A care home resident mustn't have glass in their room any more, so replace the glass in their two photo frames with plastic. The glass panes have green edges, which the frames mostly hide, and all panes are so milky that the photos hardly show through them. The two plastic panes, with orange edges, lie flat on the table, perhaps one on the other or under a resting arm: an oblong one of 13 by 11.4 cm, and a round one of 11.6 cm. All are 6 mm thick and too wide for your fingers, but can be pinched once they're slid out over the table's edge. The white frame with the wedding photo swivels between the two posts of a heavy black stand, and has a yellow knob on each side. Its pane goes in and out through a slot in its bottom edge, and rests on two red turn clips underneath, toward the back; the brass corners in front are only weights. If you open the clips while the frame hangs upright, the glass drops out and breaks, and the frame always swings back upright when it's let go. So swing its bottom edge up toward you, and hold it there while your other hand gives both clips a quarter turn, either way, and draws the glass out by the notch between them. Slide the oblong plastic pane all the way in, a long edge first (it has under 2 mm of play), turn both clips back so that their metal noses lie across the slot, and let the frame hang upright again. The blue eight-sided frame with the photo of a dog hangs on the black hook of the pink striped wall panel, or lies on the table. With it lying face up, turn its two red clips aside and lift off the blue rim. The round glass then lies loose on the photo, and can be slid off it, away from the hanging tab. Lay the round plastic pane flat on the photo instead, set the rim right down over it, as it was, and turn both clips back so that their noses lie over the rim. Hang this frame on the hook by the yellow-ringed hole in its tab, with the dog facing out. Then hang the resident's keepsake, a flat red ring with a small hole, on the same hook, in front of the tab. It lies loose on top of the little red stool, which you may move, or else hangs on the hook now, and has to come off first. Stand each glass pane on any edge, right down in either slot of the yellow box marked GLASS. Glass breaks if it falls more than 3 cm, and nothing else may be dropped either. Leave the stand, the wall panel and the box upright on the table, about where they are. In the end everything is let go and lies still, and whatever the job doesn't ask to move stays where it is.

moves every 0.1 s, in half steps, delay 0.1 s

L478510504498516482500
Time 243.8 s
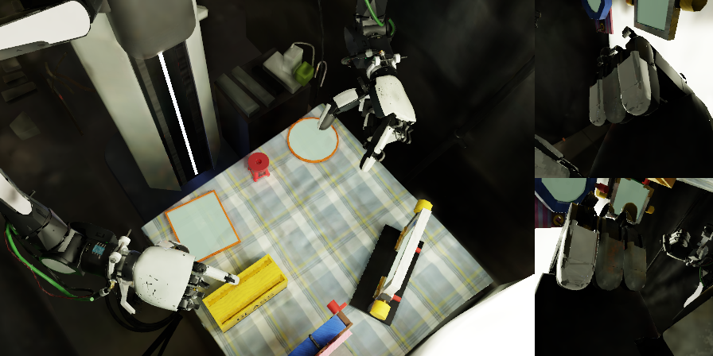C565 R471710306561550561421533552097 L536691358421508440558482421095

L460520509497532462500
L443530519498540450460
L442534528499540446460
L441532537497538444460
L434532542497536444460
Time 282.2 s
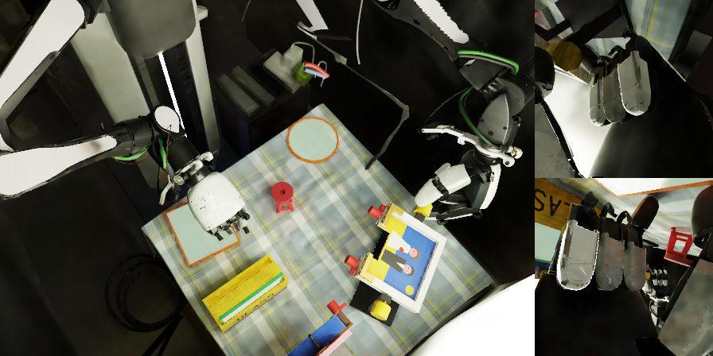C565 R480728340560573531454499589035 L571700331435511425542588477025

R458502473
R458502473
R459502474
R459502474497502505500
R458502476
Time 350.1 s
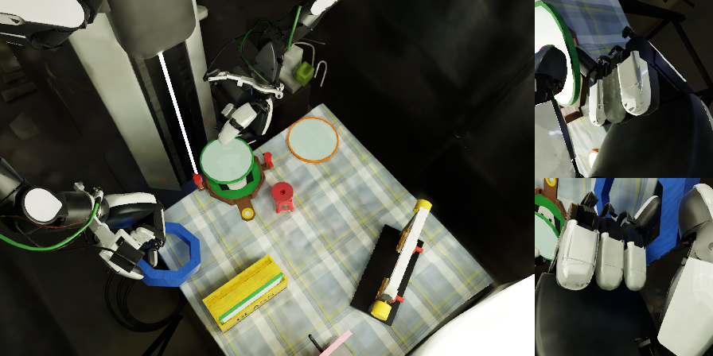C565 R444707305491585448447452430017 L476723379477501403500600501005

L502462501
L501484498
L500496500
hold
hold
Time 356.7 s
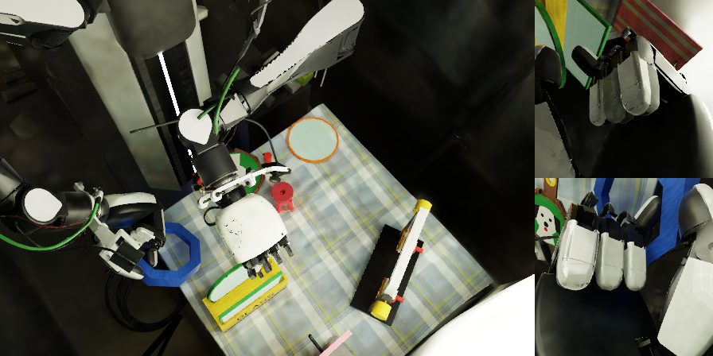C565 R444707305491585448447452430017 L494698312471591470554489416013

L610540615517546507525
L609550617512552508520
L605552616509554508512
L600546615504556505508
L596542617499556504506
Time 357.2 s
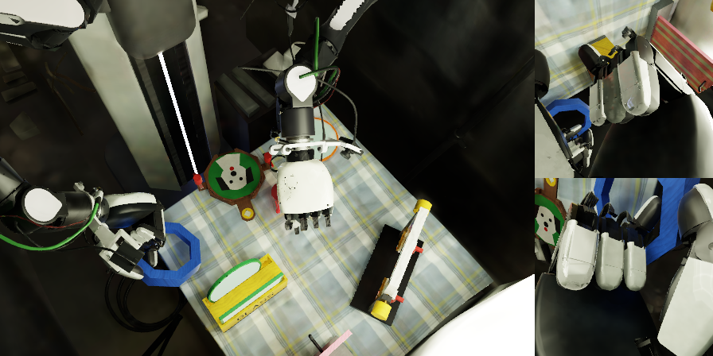C565 R444707305491585448447452430017 L516709337461592497511502401032

L591536621499558502505
L591532628498562499505
L592532631500566500500
L596530632501564503500
L571546605501554503500
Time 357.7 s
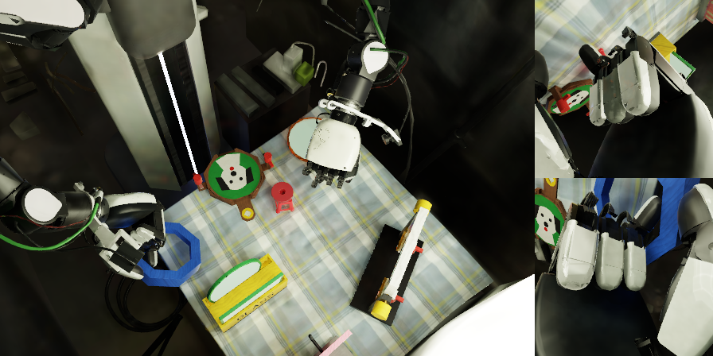C565 R444707305491585448447452430017 L534719366465592519457502410034

L543560578498544506500
L515542535500520507500
L490518500496506509500
L488508492495502507500
L496512499
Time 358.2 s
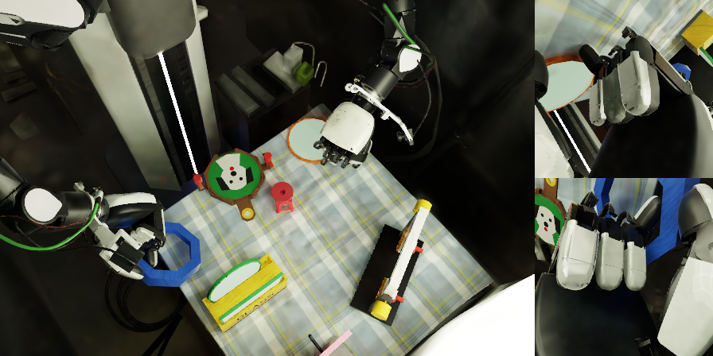C565 R444707305491585448447452430017 L539727375466591523441498420034

L503514499
L501512498
L500512500
L500512500
L500512500
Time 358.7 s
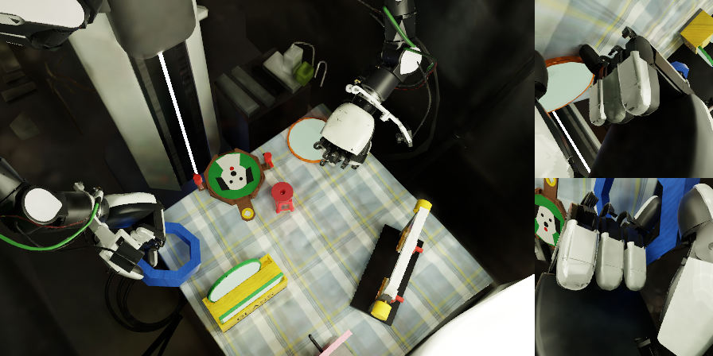C565 R444707305491585448447452430017 L539728375464591522441496419035

L500512500
L500512500
L500512500
L500512500
L500512500
L500512500
L500512500
L500512500
L500512500
L500512500
L499506502
L498498503
hold
L502500504
L489502512
L475502522
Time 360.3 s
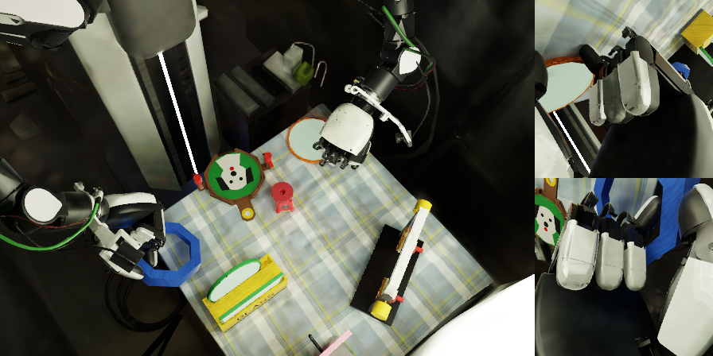C565 R444707305491585448447452430017 L539728375466591522441497419035

L465502527
L463500526
L463500526
L463500526
L464500524
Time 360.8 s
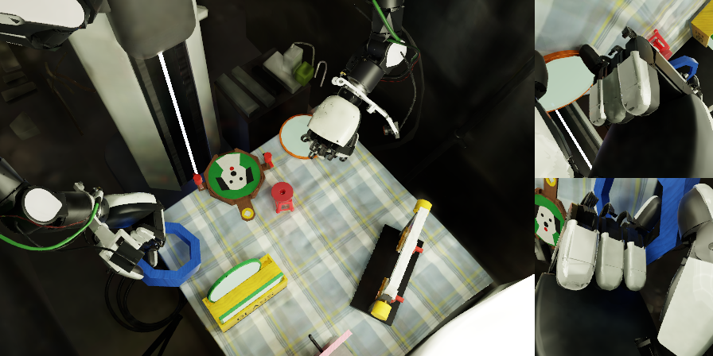C565 R444707305491585448447452430017 L532728380467592522441498420035

L465500522
L477500516
L489500509
L498500503
hold
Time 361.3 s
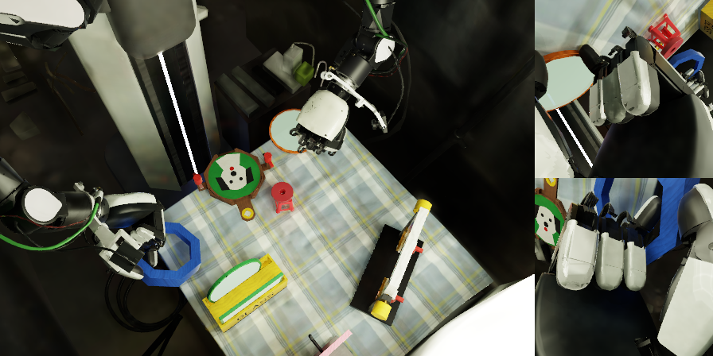C565 R444707305491585448447452430017 L528728383466591522440498420035

hold
L501458498502494504500
L505416493503488507500
L504400508510472514500
L501408534522456520500
L492432550533450525500
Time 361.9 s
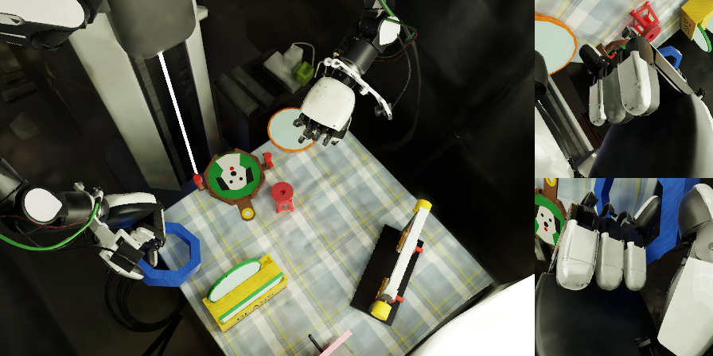C565 R444707305491585448447452430017 L525712386448581526458501409035

L488446550534446528500
L486466549535446527494
L480474547538446529494
L479486544540446527500
L482494541539448524500
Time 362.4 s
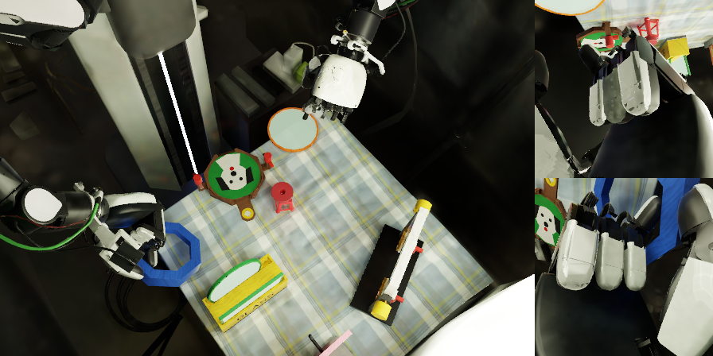C565 R444707305491585448447452430017 L519703397418554516499527404034

L478500539541444528500
L478504536541446528500
L479512534544446528500
L480518532545446526500
L478526531543446525500
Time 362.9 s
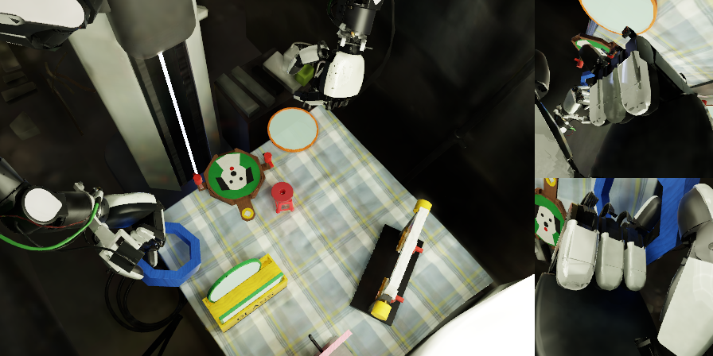C565 R444707305491585448447452430017 L514704405405530486530564430033

L476530532542446527500
L471534531543444530500
L471538531543444530500
L471542528537442531500
L469544527534440531500
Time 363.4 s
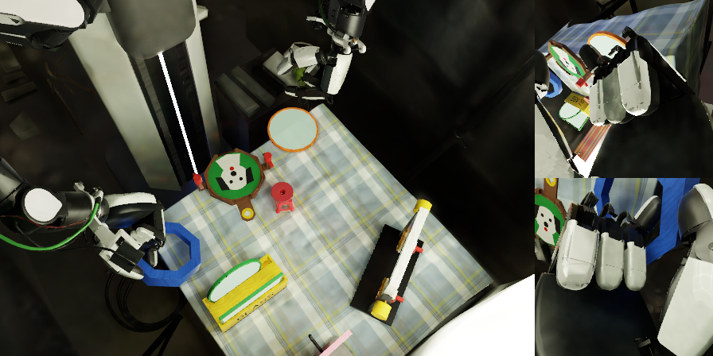C565 R444707305491585448447452430017 L509711411414520453536589471033

L469546520531436533500
L469546513526434533500
L472546502517432531500
L476546496511430530500
L482544480501426527500
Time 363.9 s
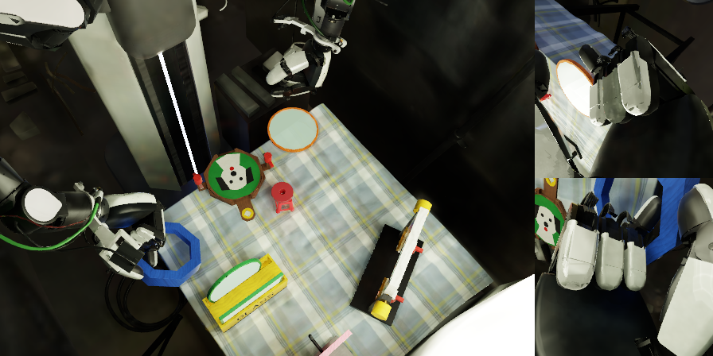C565 R444707305491585448447452430017 L503723414453515413514599509033

L488542472494424523500
L503534456483420515500
L515530450477418506500
L512518469484450501500
L498508492495482504500
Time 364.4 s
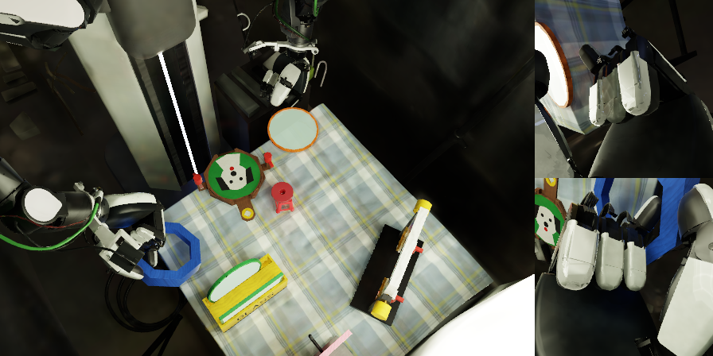C565 R444707305491585448447452430017 L504730405510501401499600501033

hold
hold
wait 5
L508500488
L516498477498500499500
L520496470
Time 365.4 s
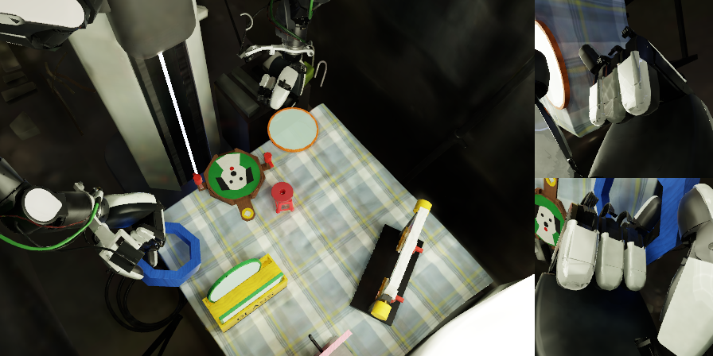C565 R444707305491585448447452430017 L504730403511500401499600500033

L522498471
L513500485501500498468
L506502495503500499468
L500502500502500501481
hold
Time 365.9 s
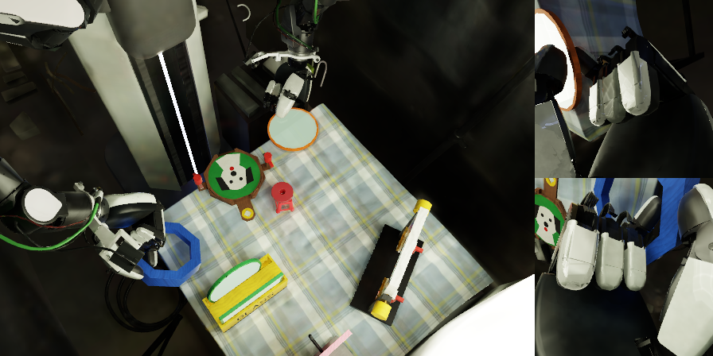C565 R444707305491585448447452430017 L508730399511500401500600500005

hold
hold
L500478500
L502456501
L500440500
L497438501
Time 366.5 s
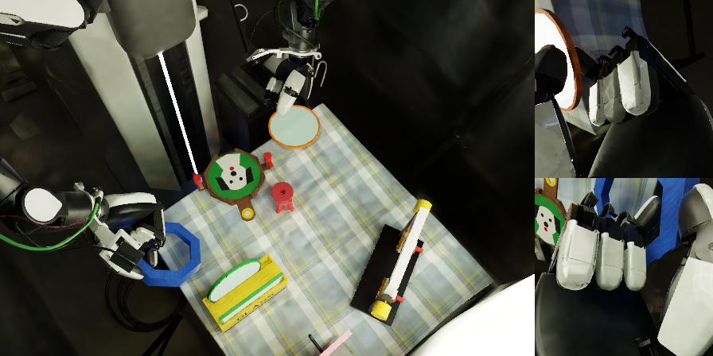C565 R444707305491585448447452430017 L508726399512500401499600500005

L497458498
L498482499
L500496500
hold
hold
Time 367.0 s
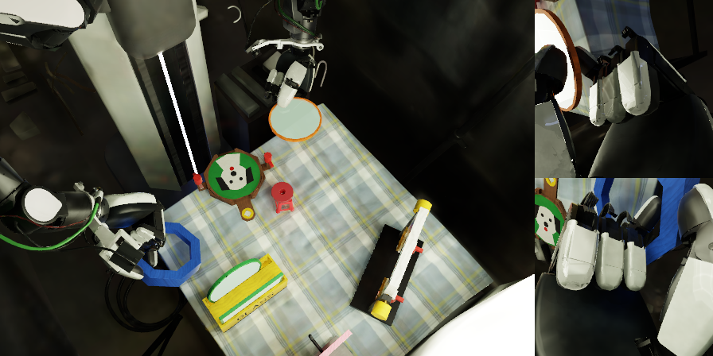C565 R444707305491585448447452430017 L508719399511500401500600500005

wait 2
L477476501499502494499
L458454505498506489499
L427460496497518483499
L410480486498530479499
L405498476497534486499
L403506472498536492499
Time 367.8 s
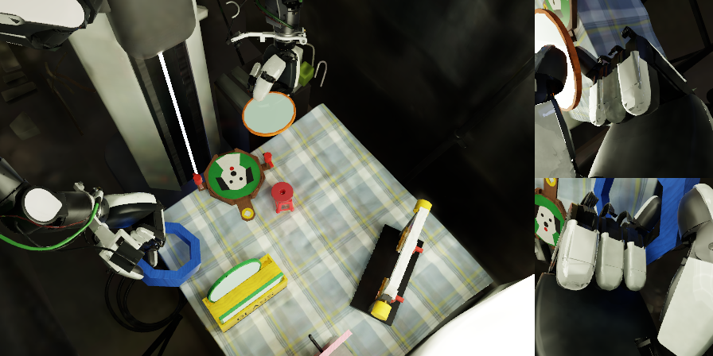C565 R444707305491585448447452430017 L493714399491498400516599496005

L415516451501528506499
L424522433505518518499
L449530419513494531499
L476540411523472540499
L488528443517480529499
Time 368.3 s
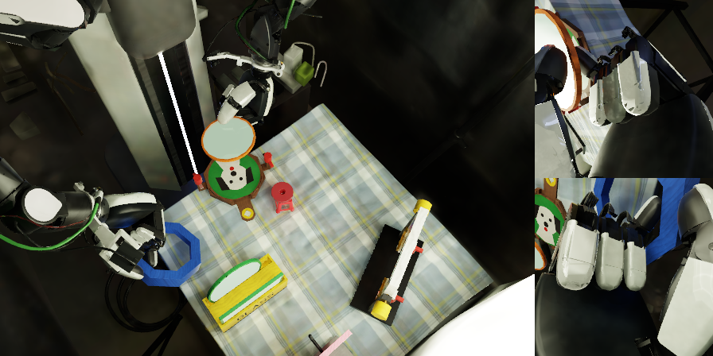C565 R444707305491585448447452430017 L476720383480502402502600502005

L493510478506492512499
L498504499
hold
hold
hold
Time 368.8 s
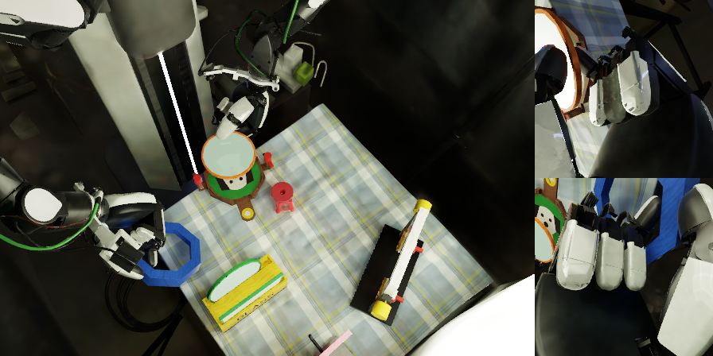C565 R444707305491585448447452430017 L475721380483504402497600504005

L498512499
L498524499
L499532502503502499499
L499534502
L500520500503500499526
L500508500502500501526
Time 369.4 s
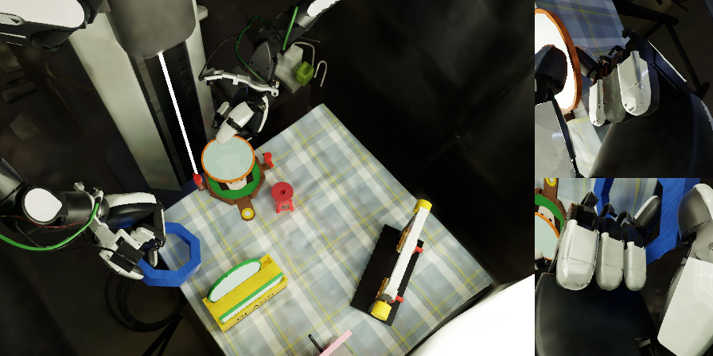C565 R444707305491585448447452430017 L475726380482505402497600506005

L501502498500500500519
L500502500500500500512
L501502498500500500508
L501500498500500500506
L503502499500500500505
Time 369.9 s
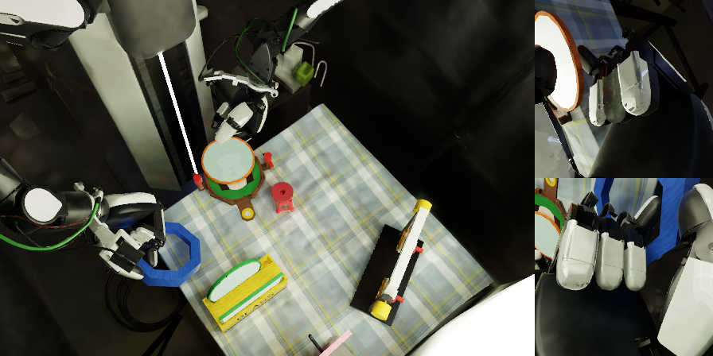C565 R444707305491585448447452430017 L474727380482505402497600506021

L503502499500500500505
L501500498500500500505
L501500498500500500505
hold
L496502517
L489504536503500499500
L485504546
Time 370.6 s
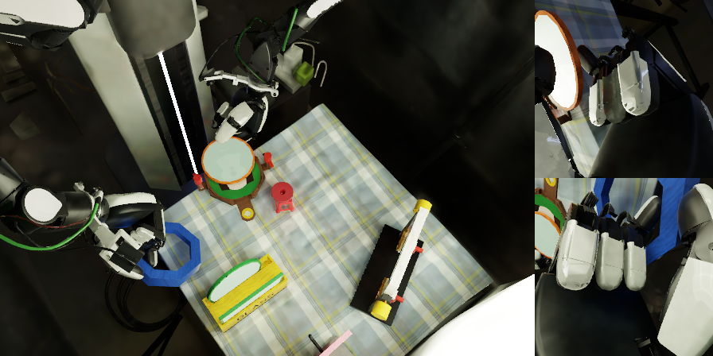C565 R444707305491585448447452430017 L474728383482505402498600506022

L480498542499500502500
L487496525
L493498510
hold
hold
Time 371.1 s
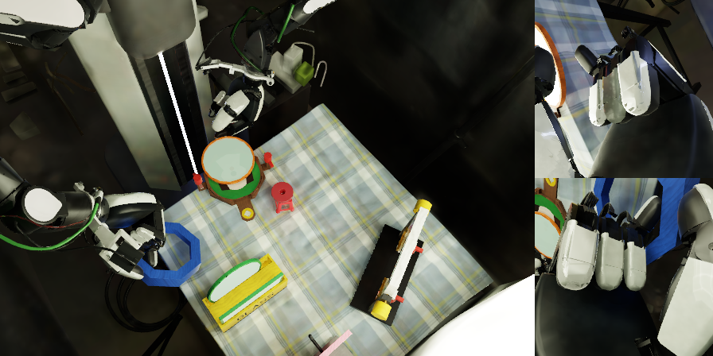C565 R444707305491585448447452430017 L472728389482505402497600506022

hold
L503474495
L508450491
L509462494
L508488498
L510500485
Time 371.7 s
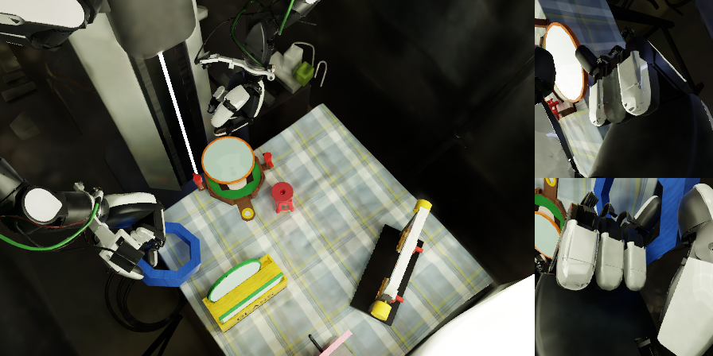C565 R444707305491585448447452430017 L472721387482504402497600505022

L516500470499500497500
L521498459
L526502459
L523504463
L522504464502496501500
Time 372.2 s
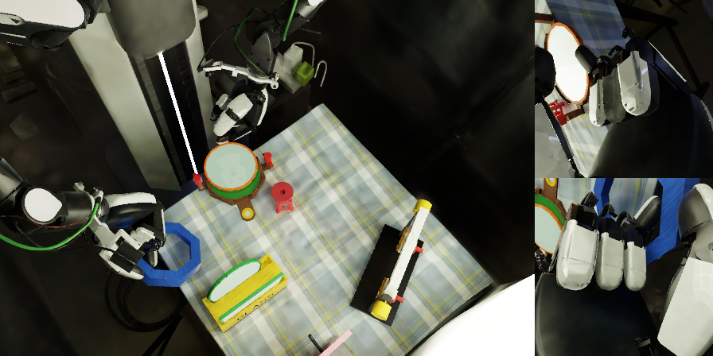C565 R444707305491585448447452430017 L474721381481505402497600505022

L516504477
L511502488
L506502499
L504502498
L504502498
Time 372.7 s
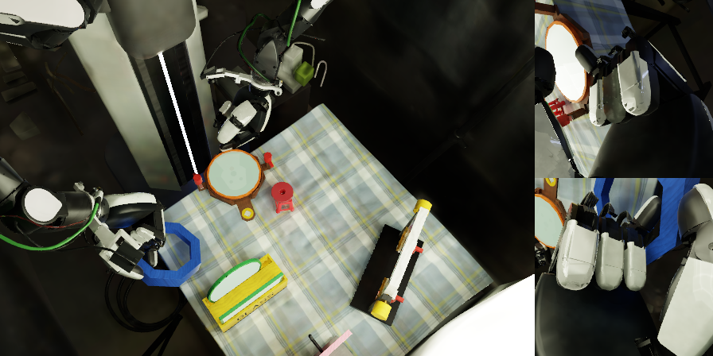C565 R444707305491585448447452430017 L476721377482505402496600506022

L503502499
L503502499
L503502499
L503502499
L504502501
L503502499
hold
L504502498
R528486519497484483490 L526490525501502491500
R559472538494468467490 L549476553501502484500
R564470580511486474490 L560474568495506465500
R563472614527506485490 L553474568489514449500
R571470636536516493490 L566454545482512441500
R563478638540524506490 L579430523475508441500
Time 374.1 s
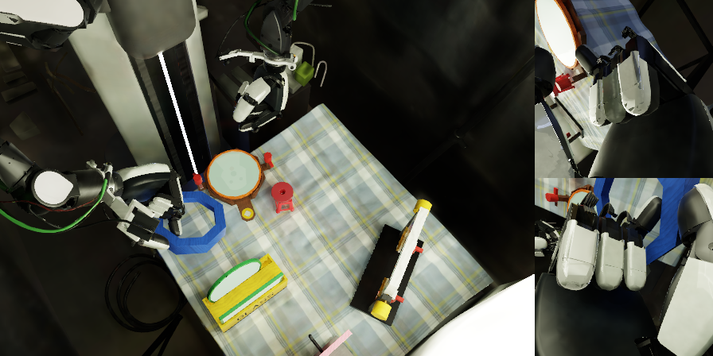C565 R456702321507590457444467424017 L487716389478505403521598500022

R570500621534502504490 L604428487476498457500
R574524607529476496490 L617438461483488476500
R566564584527460485490 L619460444490480493500
R561586566525454471490 L621478437492472504500
R532566539519474484490 L587502419492476512500
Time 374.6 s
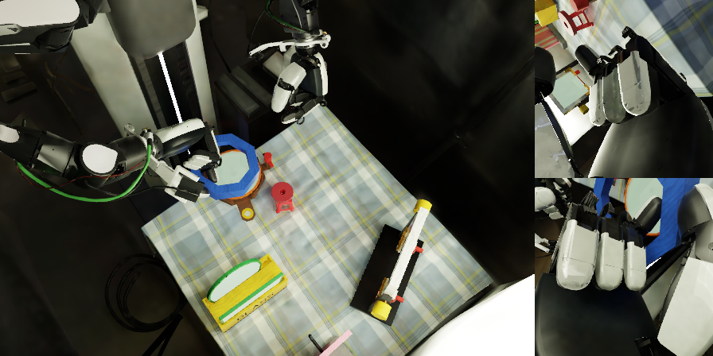C565 R474707346521596482455494411017 L513702381491494401540591491022

R516530523512490494490 L553520405492488512500
R513498514505496493490 L522516433493490514500
R505498506 L507508473496494509500
L498506499
hold
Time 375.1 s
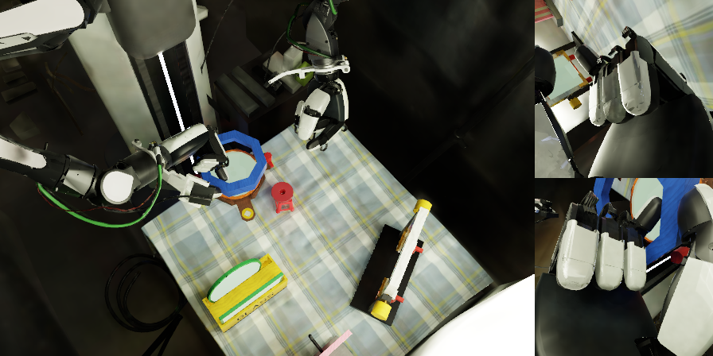C565 R476711348524596488458499409017 L520705369497490401536593489022

hold
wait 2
R502504501
R502506501
R499524502502498501490
R497540501
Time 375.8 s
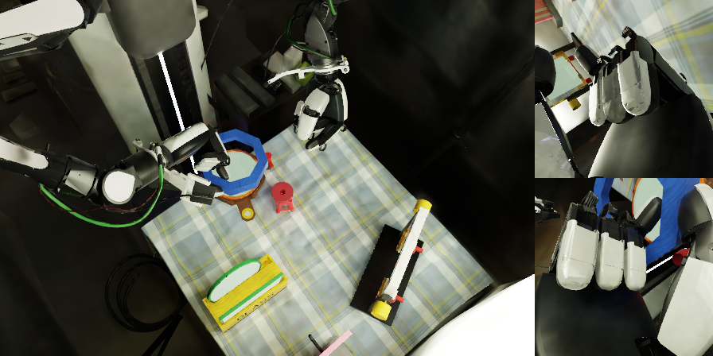C565 R477712349526596488459499409017 L519705369497490401536593489022

R496550502
R498550503
R499532504
R499516504
R499504504
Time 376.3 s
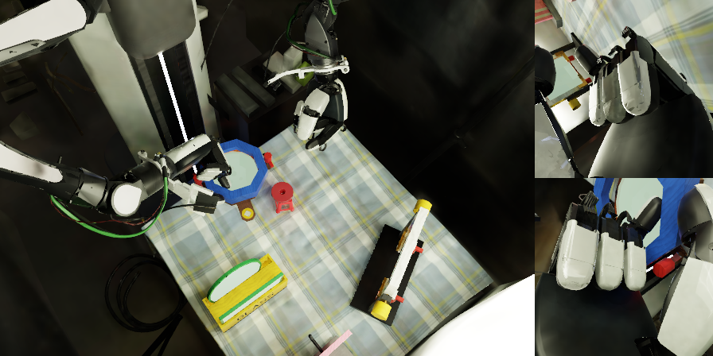C565 R477720348524596488459499409017 L519705369497490401536593489022

hold
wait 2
R497504501
R496508502
R496514502
R496518502
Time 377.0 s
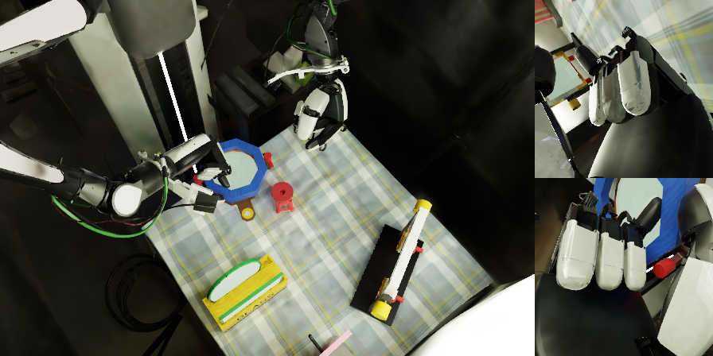C565 R476721349525596488459499409017 L519705369497490401536593489023

R497520501
R499520502
R500512500502500501519
R502506501500500500519
R502502501500500500515
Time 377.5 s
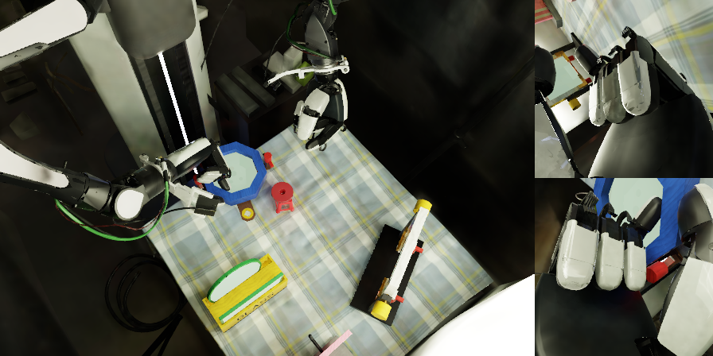C565 R476724349524596488459499409021 L519705369497490401536593489023

R499500502500500500510
R499500502500500500507
R498500499500500500506
R498500499500500500505
R498500499500500500505
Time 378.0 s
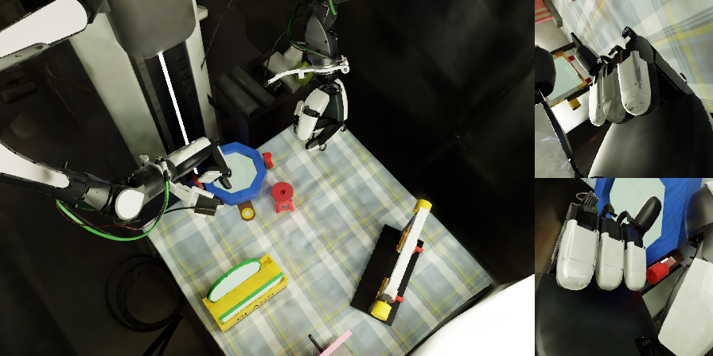C565 R476724349525596488459499409027 L519705369497490401536593489023

R498464499503504499505 L498504496496520485500
R501428498506510499505 L496510495491540467500
R492426504516528501507 L495510494485552458500
R480442508526546508507 L490508493482558456500
R469462510531554514508 L485506494481560458513
R465466508533558515507 L485504494478558458513
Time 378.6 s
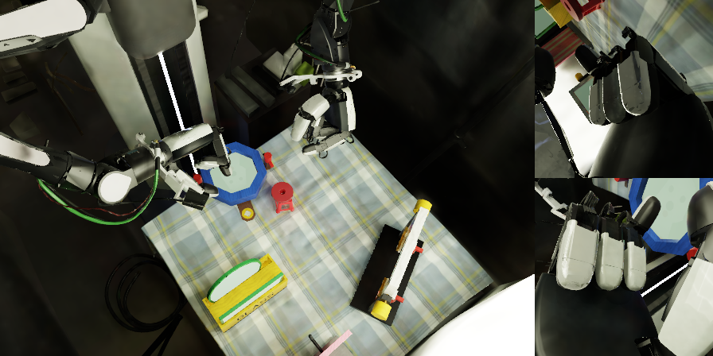C565 R474711351519598502435514425030 L516706368451486414552575459025

R463472511535558517506 L485502497475558459511
R463474516537558516506 L485500497474558460508
R469482520540556513505 L486500495472558459506
R472486522541554511505 L487498494470556460505
R479500524543554508505 L489498495467556460505
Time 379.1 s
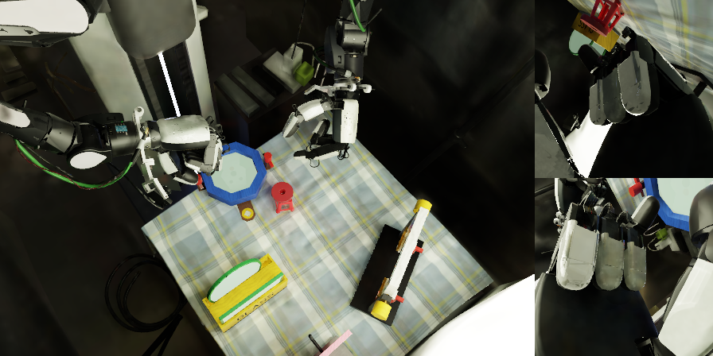C565 R468706354515595527406522474032 L511707368413494451542543420032

R482510522542556507500 L489498498467556460500
R481532521542558507500 L489498498466556462500
R481548521542558507500 L491498496463554462500
R487538515528538505500 L489500495463554462500
R496516509512516501500 L489502495463554465500
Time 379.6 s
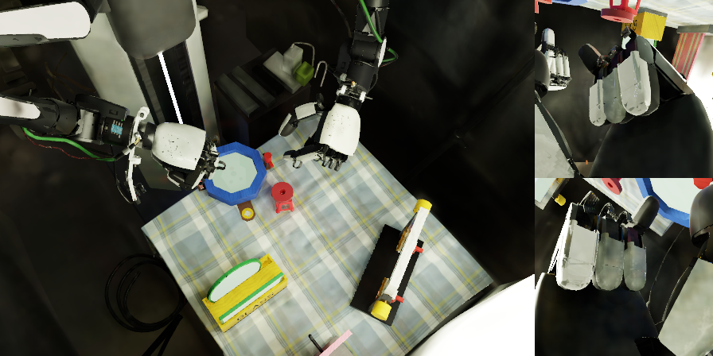C565 R463713355528586544405517527032 L508706368402518496506507400032

L486502495462556467500
L488504496461556466500
L485504494462556467500
L483506496463556469500
L482508495463558469500
